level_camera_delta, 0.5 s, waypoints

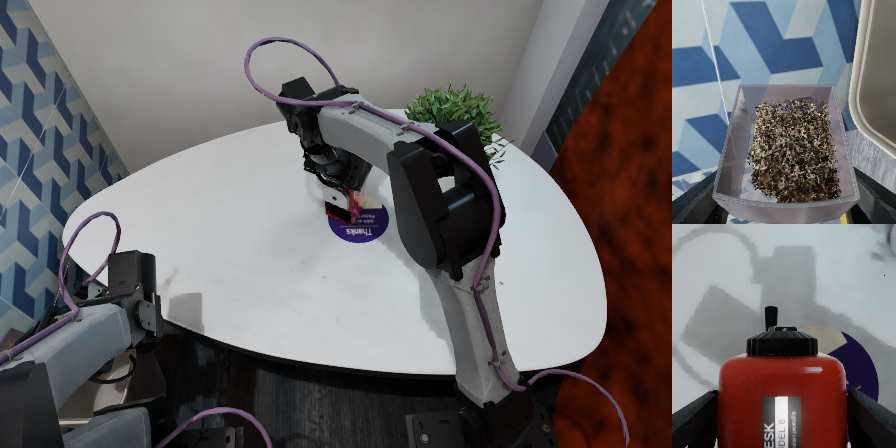R 11 611 565, 24 88 42, 87 0 -49, 64. L -438 609 219, -94 35 -7, 35 94 -2, 57. Camera 718, -1 81 59, 100 1 0

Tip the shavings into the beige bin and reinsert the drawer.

R499502497499500500495 L501501502410535493489
